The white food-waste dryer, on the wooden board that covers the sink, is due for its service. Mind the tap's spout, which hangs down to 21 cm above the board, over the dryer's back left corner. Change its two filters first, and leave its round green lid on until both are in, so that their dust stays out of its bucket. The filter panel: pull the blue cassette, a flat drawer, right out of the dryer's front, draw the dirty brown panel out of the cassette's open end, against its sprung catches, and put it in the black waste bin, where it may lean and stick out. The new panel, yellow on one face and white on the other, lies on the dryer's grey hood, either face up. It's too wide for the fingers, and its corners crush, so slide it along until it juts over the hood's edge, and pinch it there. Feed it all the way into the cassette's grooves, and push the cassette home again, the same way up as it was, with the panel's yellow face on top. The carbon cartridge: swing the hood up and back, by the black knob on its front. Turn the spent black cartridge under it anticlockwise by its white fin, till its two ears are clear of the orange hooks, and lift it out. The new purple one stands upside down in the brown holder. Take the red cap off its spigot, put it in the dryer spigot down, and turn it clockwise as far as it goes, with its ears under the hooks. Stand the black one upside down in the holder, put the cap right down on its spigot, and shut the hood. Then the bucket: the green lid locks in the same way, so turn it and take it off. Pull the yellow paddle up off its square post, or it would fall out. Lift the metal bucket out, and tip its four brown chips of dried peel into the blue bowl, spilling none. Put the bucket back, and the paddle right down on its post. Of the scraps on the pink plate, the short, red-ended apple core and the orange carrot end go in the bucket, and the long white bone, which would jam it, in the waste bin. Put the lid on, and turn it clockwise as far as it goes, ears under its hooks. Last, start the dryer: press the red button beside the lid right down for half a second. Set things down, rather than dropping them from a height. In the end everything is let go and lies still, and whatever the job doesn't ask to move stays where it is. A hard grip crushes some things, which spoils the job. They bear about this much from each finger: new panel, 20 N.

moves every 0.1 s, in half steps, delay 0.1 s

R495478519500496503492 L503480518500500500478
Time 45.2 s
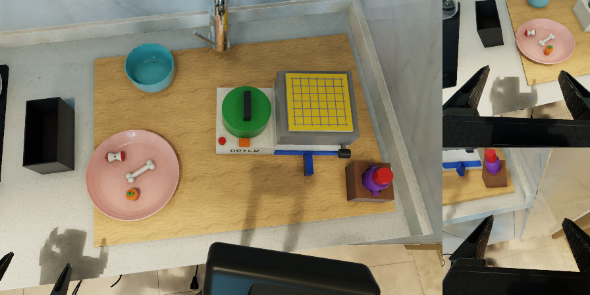C573 R595641226517546587598497483094 L429642248512544589599498488093

R490458538501490506492 L506460536500500500477
R488446552501486506495 L507450552497500500487
R487450557501486506500 L507456555
R485456560501486506500 L509464559
R483458561501488506500 L509468562
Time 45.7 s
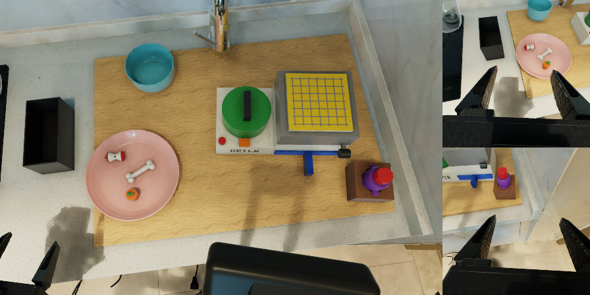C573 R593630237507546588600501492086 L430631259510543590599499489071

R482464563501488506500 L515476564494504501500
R485466565501490506500 L515480567493502499500
R477478566499490504500 L526494563485508493500
R468486567499488504500 L538502557477512487500
R448508561494484508500 L537514543469512485500
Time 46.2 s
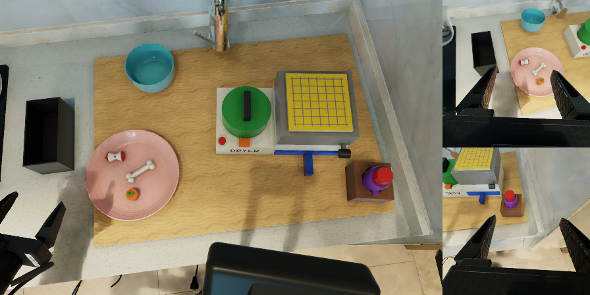C573 R589623252499546589600504498086 L434625272516547587599494485071

R454524556490494502500 L546518530467518481500
R445538545486494501500 L543520523468516482500
R447544539486496499500 L542520521468514482500
R448546538486498499500 L546520520467516481500
R448546538486500499500 L543520520468518482500
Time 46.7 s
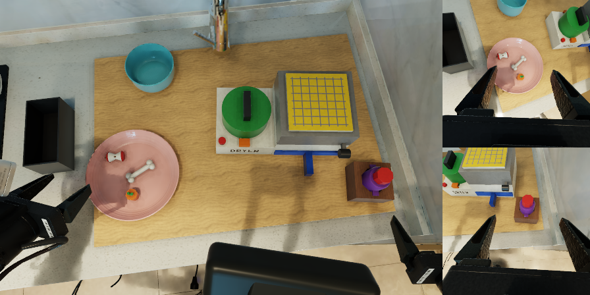C573 R579630264496554584600505501086 L444628278536562570593473476071

R448544538486500499500 L543520520468518482500
R448544538487498497500 L542522521468516482500
R451544538487500497500 L542522521467516481500
R451544538486500499500 L543522520467516481500
R451544538486500499500 L543524520466514482500
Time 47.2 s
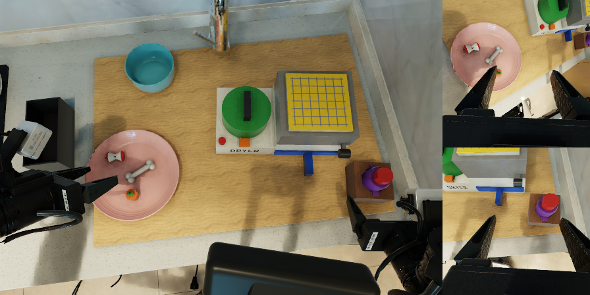C573 R567641273498564577600504500086 L455631281556569546582451472071

R453544539487500497500 L543524520467516481500
R451546538485500496500 L544522518467518481500
R451544538485502496500 L543524520468516482500
R453544539487500497500 L546524520468518482500
R453544539488500498500 L546524517468518482500
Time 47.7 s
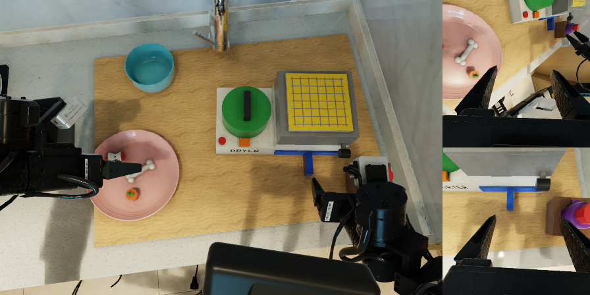C573 R555653284501573568600501498086 L467634285574565517567429478071

R471528523493500499500 L528520513479512488500
R482528522496500499500 L525518510482510490500
R487528525 L528514510479510488500
R487534528496500499500 L530512511482512488500
R493522518 L518516507487508494500
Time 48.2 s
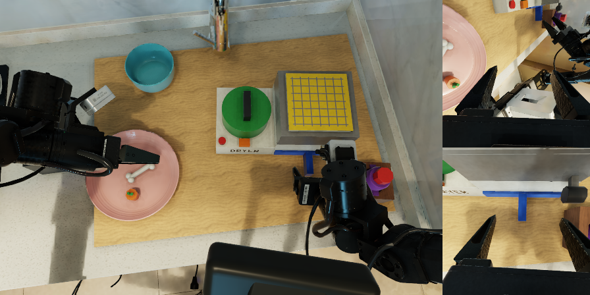C573 R550661290502576565600500497086 L473635288581559501558420484071

R497514516 L516514505489506494500
R499514514 L516508505491506492500
R500518513 L516506505492506494500
R498516512 L515510504491506495500
R498512512 L513508503491506495500
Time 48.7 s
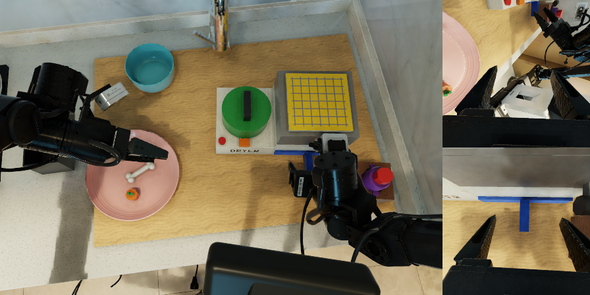C573 R550666294502577564600500497086 L476637289584554492553416489071

R498510512 L513508503492504494500
R500510510 L513508503494504495500
R500512510 L512506502493504496500
R498506506 L509504502495504496500
L504504501
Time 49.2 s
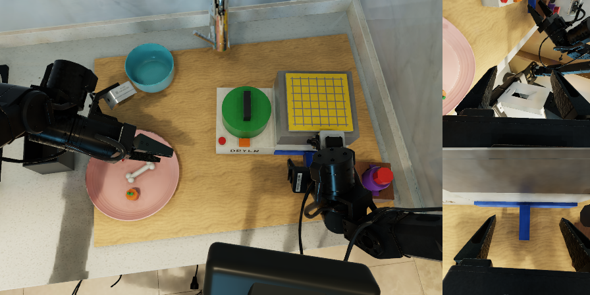C573 R550668296502577564600500497086 L478638290585551487551414492071

L503504500
L503502500
hold
hold
hold
hold
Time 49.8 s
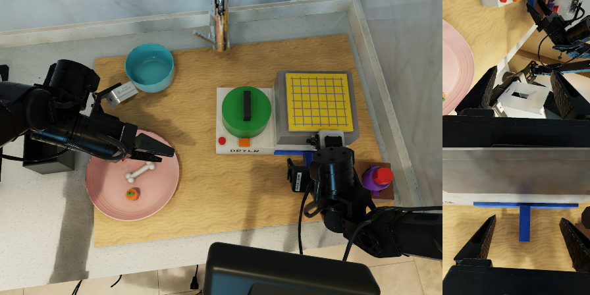C573 R550668296502577564600500497086 L479638290585550486550414492071

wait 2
R496508502500500500460
R492516504502500501460
R495514503500500500460
R498508499498500499460
R500502500500500500460
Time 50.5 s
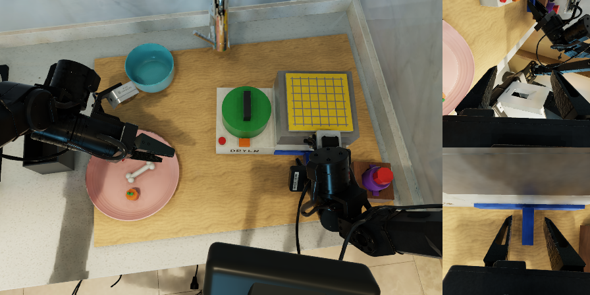C573 R549670297502576564600500497024 L479638290585550486550414492071

R500500500500500500477
R501500498500500500487
R503500500500500500487
R503502500500500500487
R500500500
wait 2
R500500474
R498500449
R498500433
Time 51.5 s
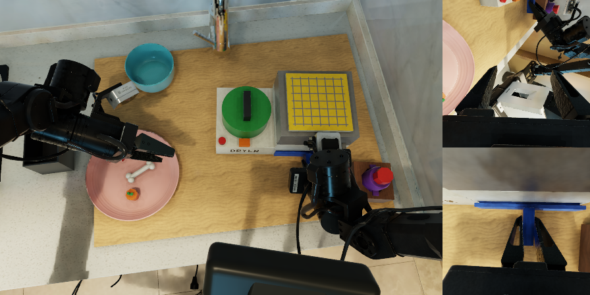C573 R549670293501576565600500498014 L479638290585550486550414492071

R497500431
R499500432
R499500432
R499498432
R498496433
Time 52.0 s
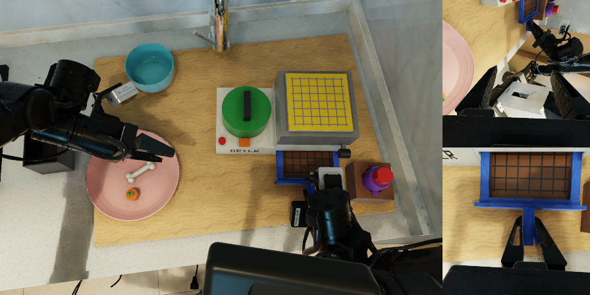C573 R549670277501577564600500498014 L479638290585550486550414492071

R498496433
R498496436
R493488440499494504490
R490478443498490506490
R482460462495480512490
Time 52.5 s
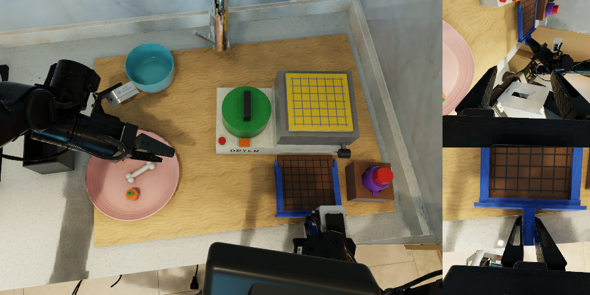C573 R548670262499579562600500501014 L479638290585550486550414492071

R478450477493472518490
R473444488495468522490
R472442493498470522490
R471446497501470521490
R467446502506470521490
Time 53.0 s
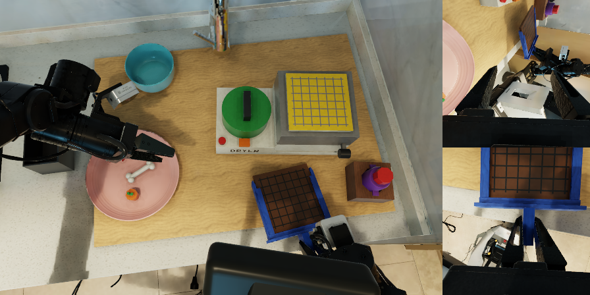C573 R542661254472581552595514528014 L479638290585550486550414492071

R462456508516472518490
R459464513524474517490
R452478520526476519490 L518502494
R447490527527478517490 L536502491502502501500
R450502536522478521490 L543506486
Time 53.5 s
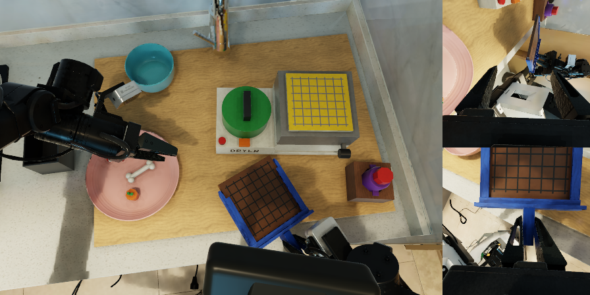C573 R531653256448567553581520555014 L481639290585550486550414492071

R455510533515478523490 L540508486
R477508528510490516490 L526506490
R483508524511490514490 L522510492
R481506523514484517490 L522512495
R481510523514486514490 L522514492
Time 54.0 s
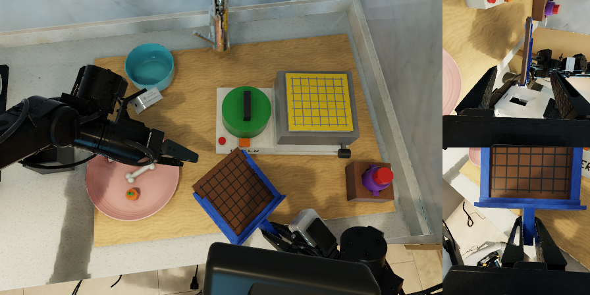C573 R523657261430553549567524570014 L489641288585550486550414491071

R492506516509494508490 L512510495
R493500515508494509490 L511510496
R490496515510492510490 L511510496
R492500516511492509490 L512512495
R490500518512492507490 L512512495
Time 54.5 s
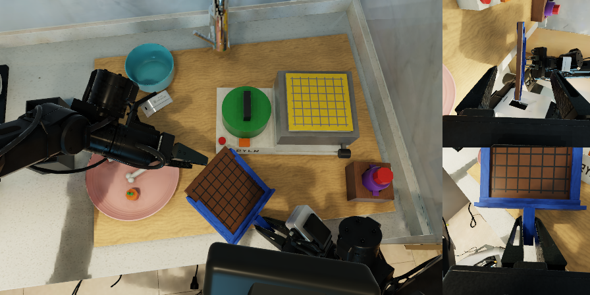C573 R520660264423545545559524577014 L493642288585550486549414490071

R490498518514494509490 L513510497
R489498517512494510490 L511510496
R493496512508496506490 L507508498
R497492510505498504490 L503506497
R498486509505500504490 L500504497
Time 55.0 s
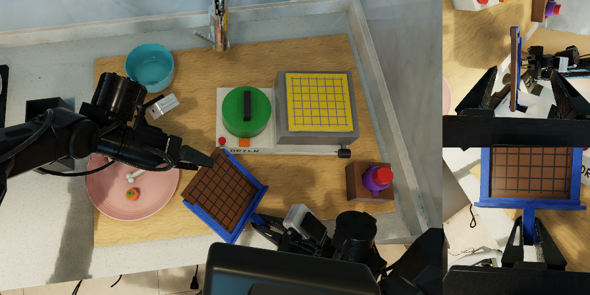C573 R519663265419540542554522582014 L495644287585550486549413490071

R498486509505500504490 L500504497
R498486509
R498486509
R498488506
R499492504
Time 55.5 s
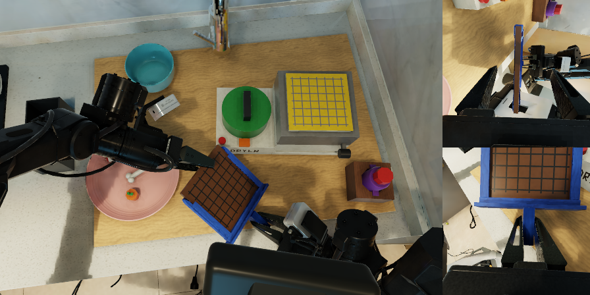C573 R519662266418539543553522582014 L495644287585550486549414490071

R499494502
hold
hold
hold
hold
L505506497502502501460
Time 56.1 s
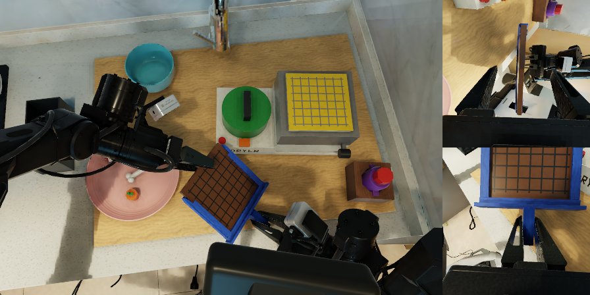C573 R519661266418538543553521582014 L495644287585550486550414491071

L509514492500502503460
L508512494500502500460
L504508495499502502464
L501502498500500500476
L500500500500500500494
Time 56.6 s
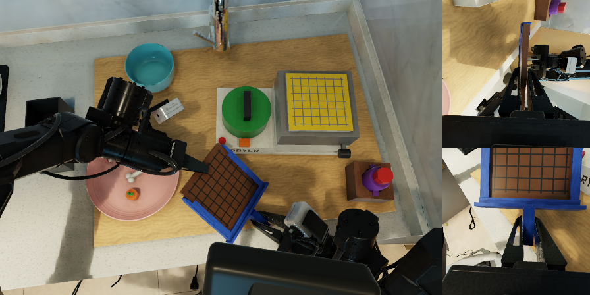C573 R519661266418538543553521582014 L496646286585551485550414490007

L500500500500500500495
L500500500500500500495
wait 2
L480486518
L462474534
L449468543
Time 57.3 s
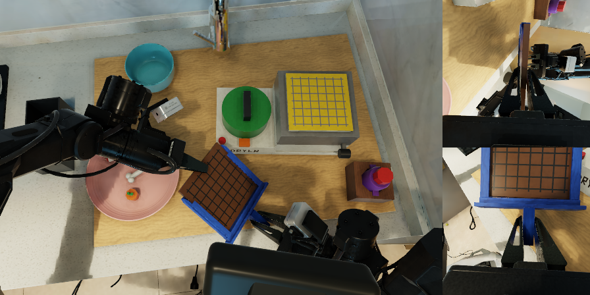C573 R518660266418537543553521582014 L495645287584551484550414490007

R503504500 L449468546
R503504500 L451468548
L451470548
L451470548
L451470548
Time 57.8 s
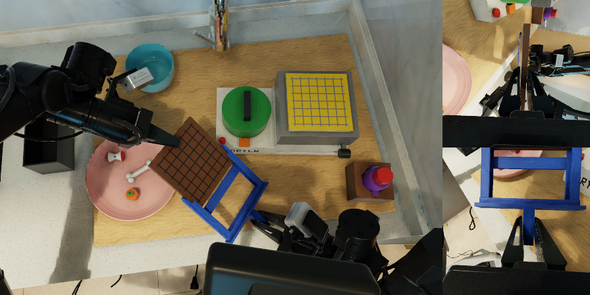C573 R518660267418537543553521582014 L483636296584552484551414489007

L455476543505496509495
L457484537509492520495
L465492523516492528495
L476494514520492532495
L481492508523492532495
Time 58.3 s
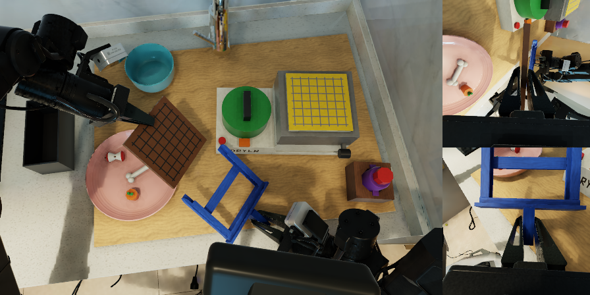C573 R519660267418537543553521582014 L472634305574566492565425487007

L485488503523492529495
L480488502523490529495
L477488502524492530495
L473486504524492530495
L469484506524490530495
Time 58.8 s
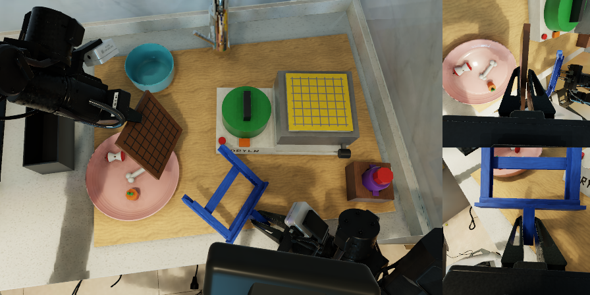C573 R519660267418538543553521582014 L466635307551585511585451482007

L458482510522490531495
L450480511522490531495
L443478513520488532495
L439476512517488532495
L441476512513488534495
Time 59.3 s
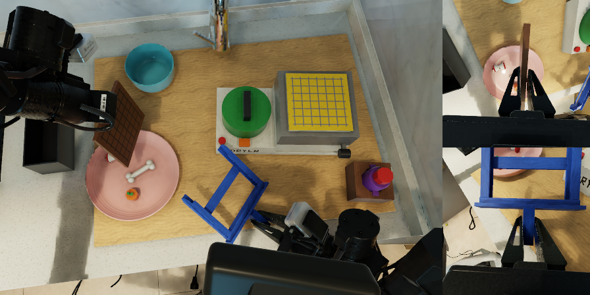C573 R519660267418538543553521582014 L451632310518593531598486486007

L446480510509488536495
L453484510508488535495
L457488511508488535495
L458496510508488535495
L458502510505488535495
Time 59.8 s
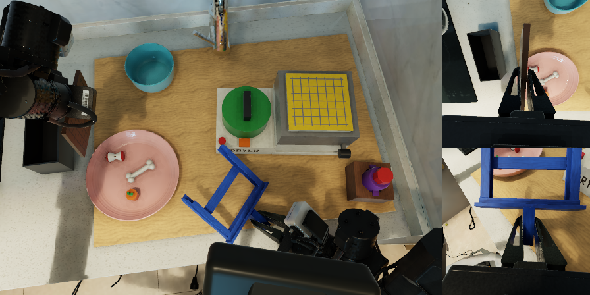C573 R519661266418538543553521582014 L437628312482591538598520498007

L457510509504488537495
L457516509504490537495
L454528509504490537495
L451538509504490537495
L457554506501492527495
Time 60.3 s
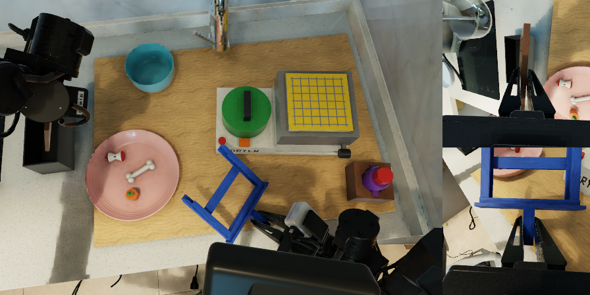C573 R519661266418538543553521582014 L427631315453579539587548508007

L462566502499494517495
L468568497498496509495
L477560497
L484548495
L490528497
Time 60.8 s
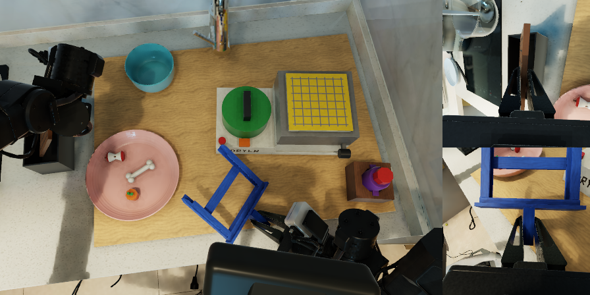C573 R519661266418538543553521582014 L420646315444574537582557511007

L491520498
L492522501
L492522501
L493520499
L493518499
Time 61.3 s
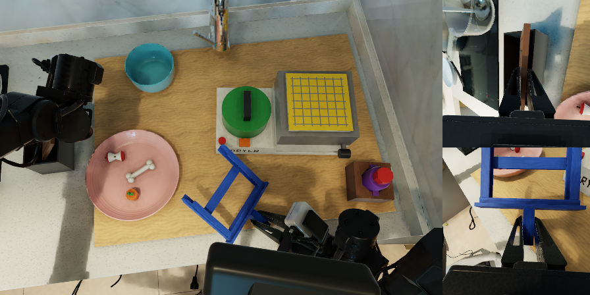C573 R519661266418538543553521582014 L418651315444574538582557511007

L493516499
L494516498
L494516501
L496510499
L496504499
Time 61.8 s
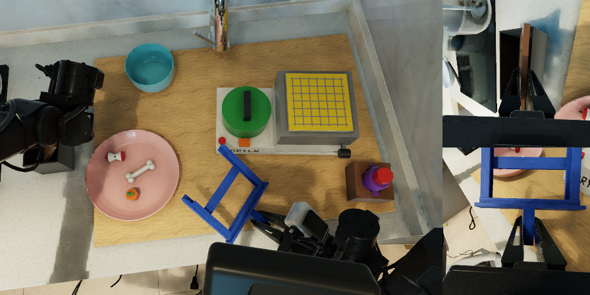C573 R519661266418538543553521582014 L417654315444574537582557511007

hold
hold
hold
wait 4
L500500500502500501540
L500500500502500501540
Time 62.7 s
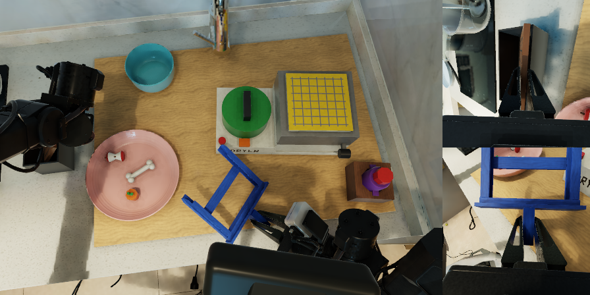C573 R519661266418538543553521582014 L417655315443574537581557511011

L500500500500500500540
L502500501500500500540
L502500501500500500540
L501500498500500500528
L500500500500500500511
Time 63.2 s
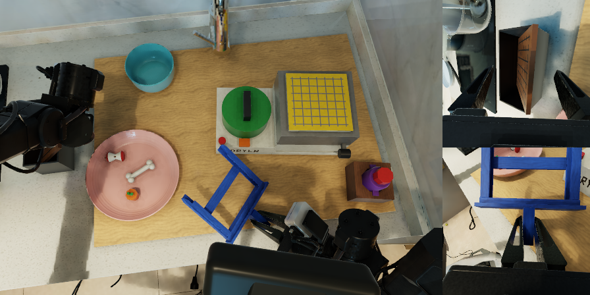C573 R519661266418538543553521582014 L417655315443573537581557511090

hold
hold
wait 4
L518478500499502502500
L537456502
L561456501499516502500
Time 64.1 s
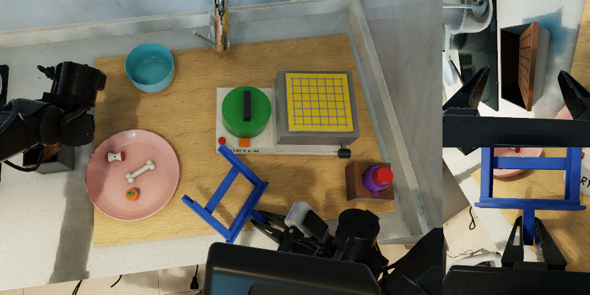C573 R519661266418538543553521582014 L418653314442573536580559510092

L571468496496528505500
L574486486492534506500
L576496482491536508500
L575498481494536508500
L576500482495536506500
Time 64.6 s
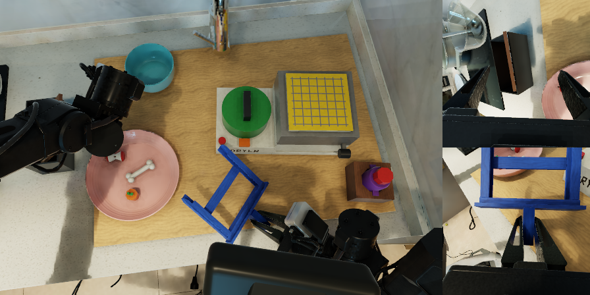C573 R519661266418538543553521582014 L437648312449572547575564485092

R516496490499500492490 L575498484498536506500
R534494481500498484490 L577498485499536507500
R542486477500498482490 L577500485502534507500
R545486480498498483490 L577500485503534505500
R545486477498498483490 L577502485503534505500
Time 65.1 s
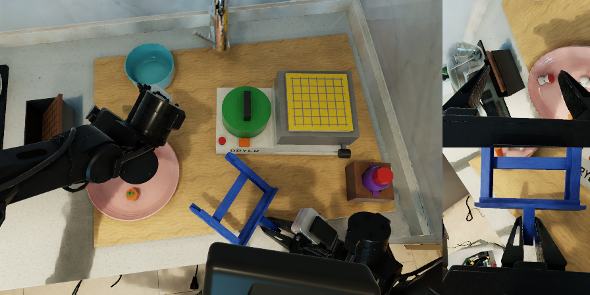C573 R524660263422546541554517583014 L453647309460569560564568465092

R546486478498498483490 L577502485505534507500
R545486477498498483490 L577502488506534508500
R546486481498500483490 L577506488506534508500
R545488480499500486490 L577506488506534508500
R545486480497500487490 L577506488506532508500
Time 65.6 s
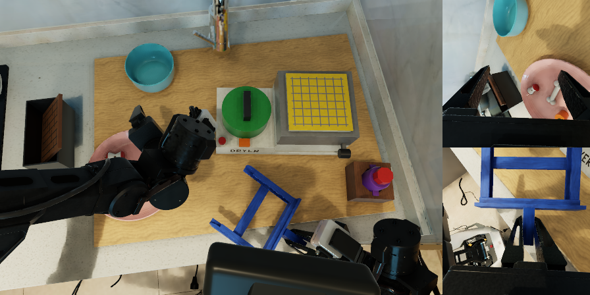C573 R536657257429559539554510584014 L474646307477562575545575451092

R545488480499500489490 L577506488504532508500
R546486481500502490490 L579508489501534508500
R545486480499502492490 L579508489498536509500
R543486476 L579506489495536509500
R542488477500500497490 L580504491492534509500
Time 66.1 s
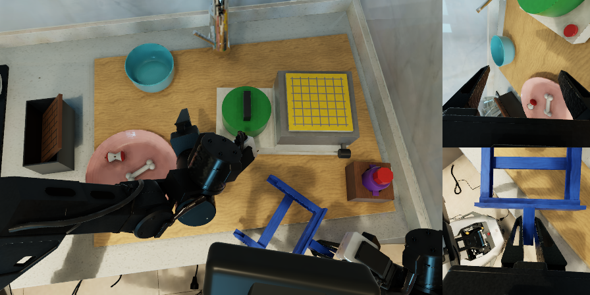C573 R547654251435566538555507583014 L492647305495561579521578441092

R545490477 L582500492491536508500
R545490477503500500490 L582502492488538505500
R546490478 L580502493486536507500
R547494477504502501490 L578502497488536505500
R546496478506502502490 L581502496489536504500
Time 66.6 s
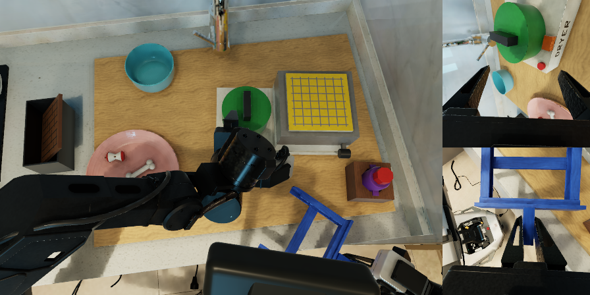C573 R558652246434564539554504584014 L511646303516569571496572431092

R548502480504504501490 L578504499492536504500
R551504482503506503490 L580504501495536503500
R551506485505508504490 L580504503500532503500
R550510489502510504490 L576506505503530503500
R532510493497508503490 L551508501502520501500
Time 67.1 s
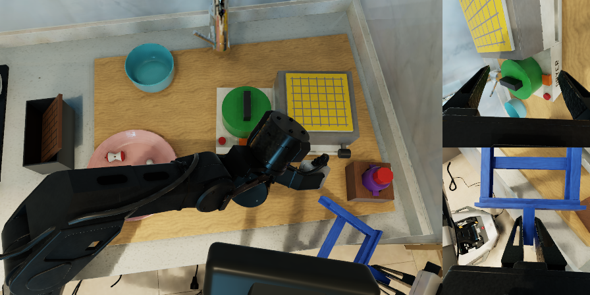C573 R568652242433560544554499584014 L528645304533571562475570433092

R527510496497506503490 L541510500503516503500
R523504501505502504490 L542506503506516502500
R524508499499506504490 L543504504507516501500
R520506498499506504490 L537506502506514502500
R511502499 L521506499503506500500
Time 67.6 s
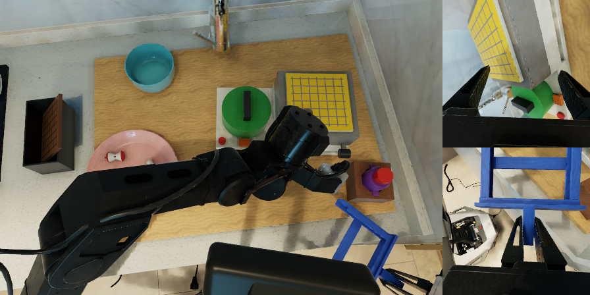C573 R574654241434559546557500582014 L537646305540569560464572441092

R510502500 L517510498501504498500
R512502502502502504490 L517512498503506500500
R513502500 L516514500503506503500
R513504500 L516516500502506501500
R512502502500504503490 L514514501503506500500
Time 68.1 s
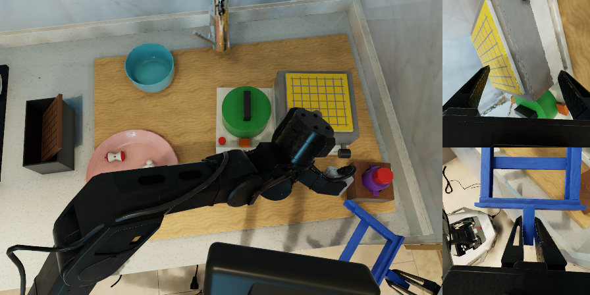C573 R577655240434558548558500581014 L541647305543568560461574444092

R512502502 L514514501
R508500499 L510510500502502501500
R504500501 L506510499
L503504500
hold
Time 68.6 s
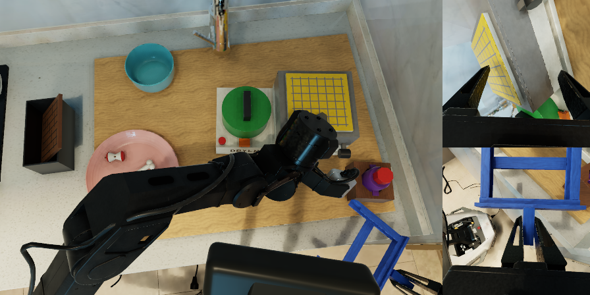C573 R579656240434558549559500581014 L544649305544567560460574447092

hold
hold
hold
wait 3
L502524507
L505546512
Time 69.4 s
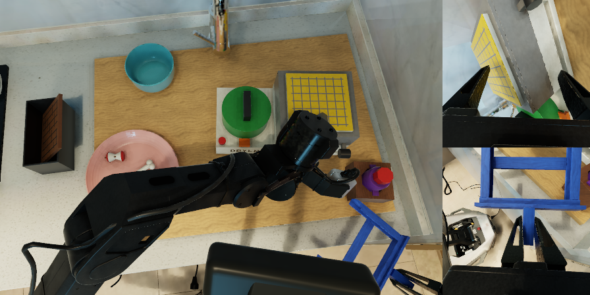C573 R579656241434557549559500580014 L544649306545566560460575447092

L502542510
L499528502
L497518497
L497518497
L497518497
L497518482
L497518466
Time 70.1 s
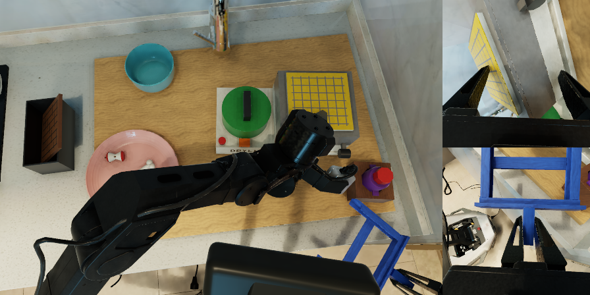C573 R579656241434557549559500580014 L545652308546565561462576448092

L497516453
L495518452496502505500
L497518456496504505500
L498518467495504506500
L497518472496504507500
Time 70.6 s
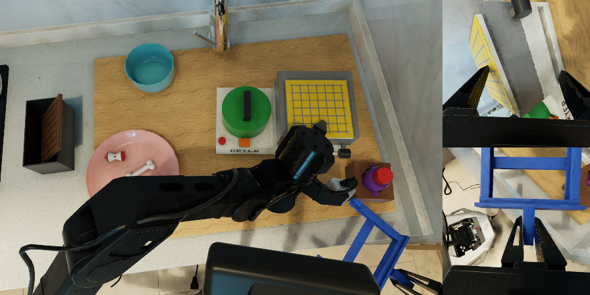C573 R579656241434557549559500580014 L545652303545564563463577448093

L498518470498504506500
L498518467496504505500
L497518466495504506500
L497518466495504506500
L497518472495504506500
